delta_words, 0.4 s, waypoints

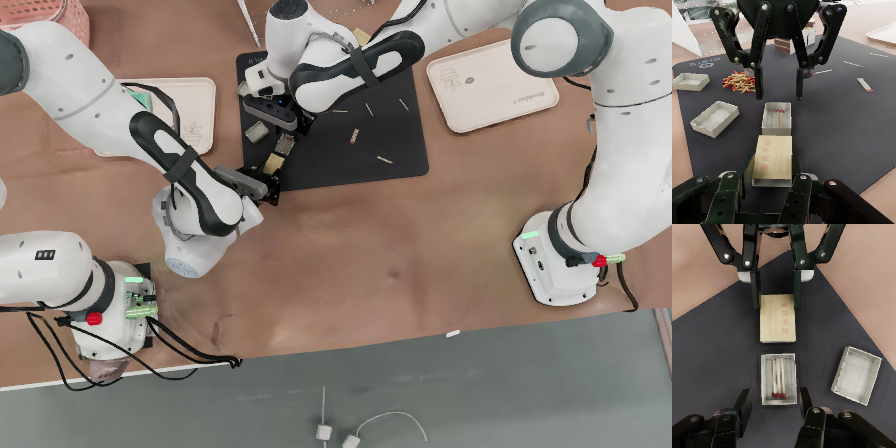R -131 998 488, -11 97 -23, -90 0 43, 48. L -176 1016 397, 37 50 78, 90 0 -43, 37. Camera 1040, -1 97 25, 100 1 0

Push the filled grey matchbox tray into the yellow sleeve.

R left 2 down 22 away 1 tipaway 0 close 2 L right 0 tipaway 0 close 1
